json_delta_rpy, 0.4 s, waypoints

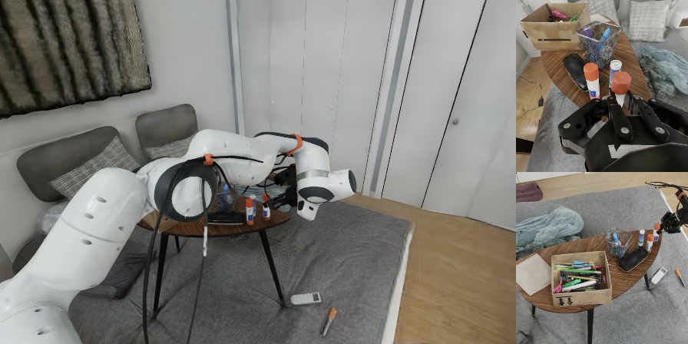R 689 -139 85, 19 83 -52, 97 -24 -3, 21. Camera -95 -448 597, 83 37 -41, 40 -92 -1

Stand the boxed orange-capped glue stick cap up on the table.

{"arm": {"position": {"x": 0.8, "y": -2.8, "z": 3.9}, "rotation": {"roll": 0.3, "pitch": -1.0, "yaw": -0.2}, "grip": 0.00}}
